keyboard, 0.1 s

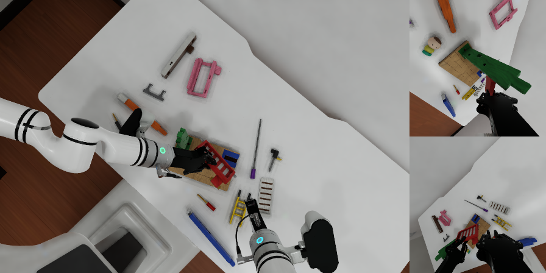R 107 653 -83, -3 94 34, 27 34 -90, 17. L 15 700 18, 70 71 -10, 63 -55 55, 14. Camera 843, 0 99 13, 100 0 0

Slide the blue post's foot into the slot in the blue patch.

R> d8 f2 s5 i1 q4 l1 L> f3 w2 q4 x14
